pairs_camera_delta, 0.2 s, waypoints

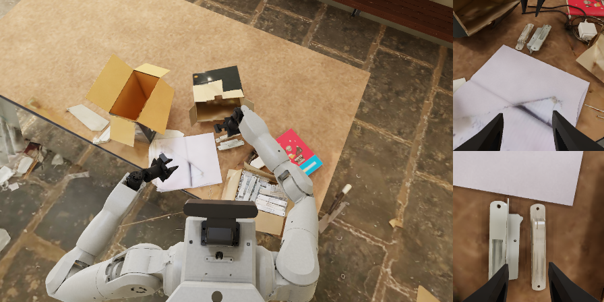R 8 -99 1469, -31 39 87, -34 -90 28, 36. L -256 62 1301, 65 -31 70, 64 71 -28, 45. Camera 1447, 1 -36 -93

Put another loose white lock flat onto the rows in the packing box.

R: position x=-5 y=-5 z=+8 rotation rx=+0.0 ry=-0.7 rz=-0.4 grip=+1 | L: position x=+0 y=+0 z=+0 rotation rx=-0.1 ry=+0.0 rz=+0.0 grip=+1
